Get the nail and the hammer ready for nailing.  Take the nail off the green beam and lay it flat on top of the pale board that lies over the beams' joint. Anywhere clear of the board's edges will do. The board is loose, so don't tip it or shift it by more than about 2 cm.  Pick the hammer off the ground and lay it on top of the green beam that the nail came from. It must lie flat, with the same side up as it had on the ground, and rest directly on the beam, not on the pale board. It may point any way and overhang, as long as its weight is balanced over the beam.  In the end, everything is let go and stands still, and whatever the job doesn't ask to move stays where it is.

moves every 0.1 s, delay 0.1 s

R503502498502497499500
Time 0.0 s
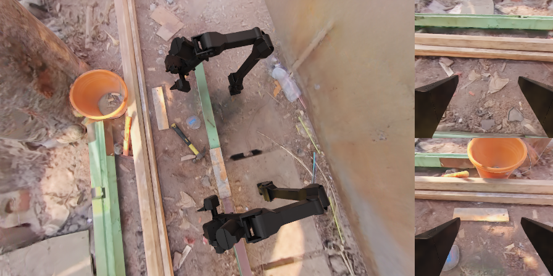C581 R457670341426566483476498597087 L495670192426564480475501597087

R506504496504494499500
R512508490507486498492
R518511486511479497492
R524515482514473495489
R526516480516470495500
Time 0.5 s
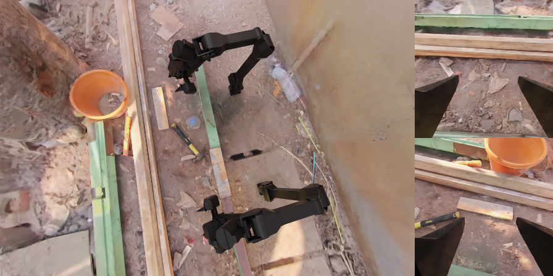C581 R463674337434571476455488589075 L495670192426564480475501597086

R527516479516469495488
R527517479516468495500
R528517479517468495487
R527517479517468495500
R527517480516469495488
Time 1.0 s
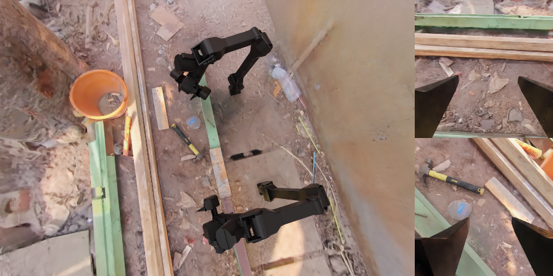C581 R478682328458585467414476546055 L495670192426564480475501597086

R527518481516469494500
R528518480517469494487
R527517481517469495500
R527518481516468495494
R526519481516469495500
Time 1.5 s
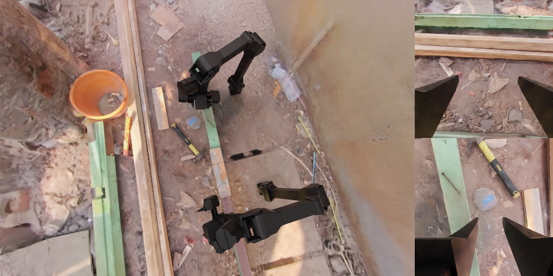C581 R491691319484596477403481488038 L495670192426564480475501597086

R524518482516470495500
R524518483516471495500
R520516486514474496500
R517516488511477496500
R511511491506487498500
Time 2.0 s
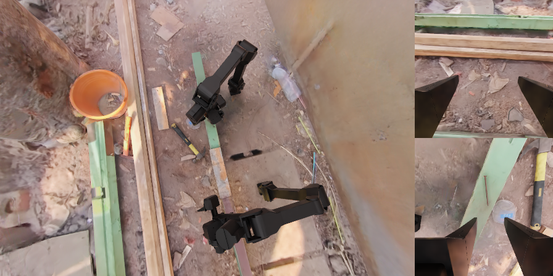C581 R502699312499600499421499439038 L495670192426564480475501597086

R507508494502496499500
R503503497
hold
hold
hold
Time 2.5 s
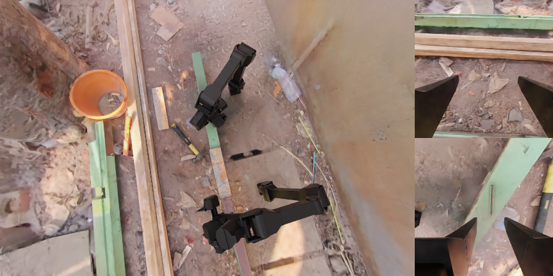C581 R505702310501600502425502434038 L495670192426564480475501597086

hold
R502506496499500500495
R503511493497500498495
R505518490496500497486
R505523490496501496492
R504519493498500498493
R502513497
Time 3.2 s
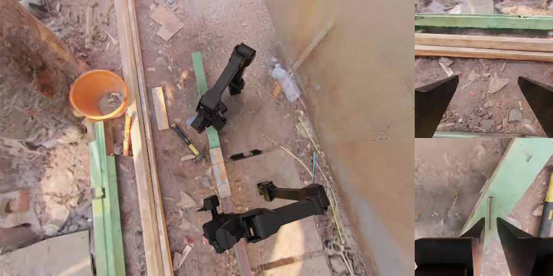C581 R507709306504600498425502434020 L495670192426564480475501597086

R501505499
R501502500
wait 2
R500502500
R500504500
R501504501
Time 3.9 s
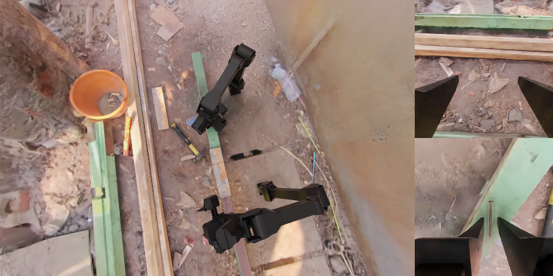C581 R507712306504600497425501434019 L495670192426564480475501597086

R500500500
hold
hold
hold
R499501500499500501480
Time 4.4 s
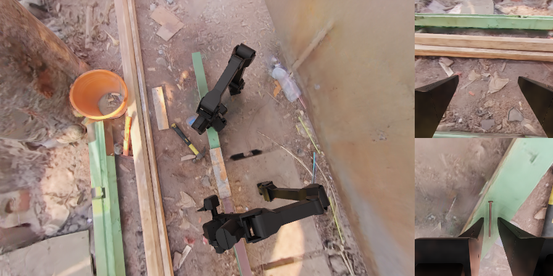C581 R507712305504600497425501434019 L495670192426564480475501597086

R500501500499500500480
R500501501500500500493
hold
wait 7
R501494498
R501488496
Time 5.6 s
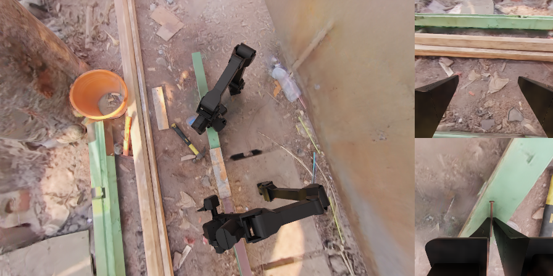C581 R506712305504600496425500434002 L495670192426564480475501597086

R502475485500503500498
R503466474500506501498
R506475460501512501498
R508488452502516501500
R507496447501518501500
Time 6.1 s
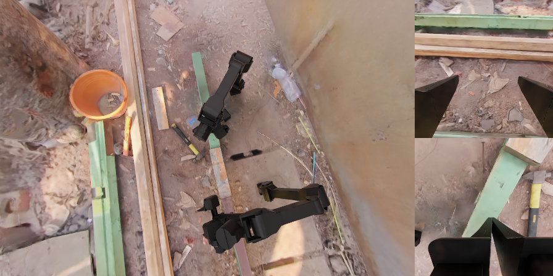C581 R509701293503600498418501442000 L495670192426564480475501597086

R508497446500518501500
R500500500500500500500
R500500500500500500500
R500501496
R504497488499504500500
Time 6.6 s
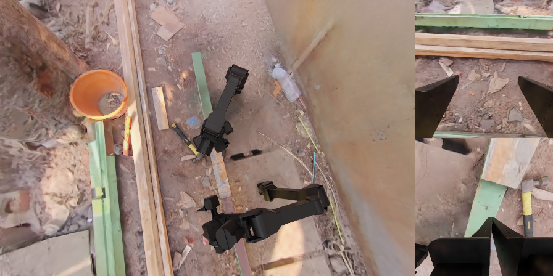C581 R510702281502600501411502454000 L495670192426564480475501597086

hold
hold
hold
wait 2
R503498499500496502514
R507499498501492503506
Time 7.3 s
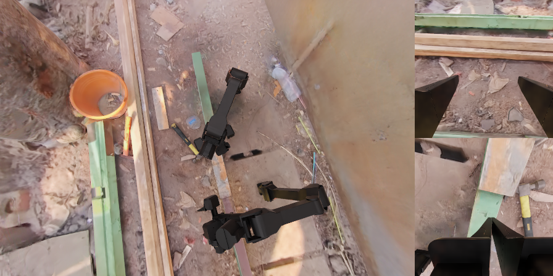C581 R511701279502600500410502456000 L495670192426564480475501597086

R516499496502483505507
R523499495502475508500
R530501494504467511514
R532502492504464512507
R532508490504462512512
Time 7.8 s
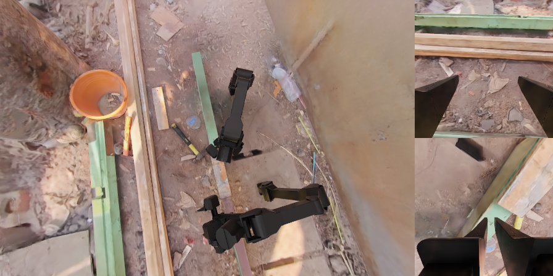C581 R521701277489599502435494424013 L495670192426564480475501597086

R530514489504462512506
R522522487504463513512
R516529487505463513507
R508532488505462512512
R505534489505462512507
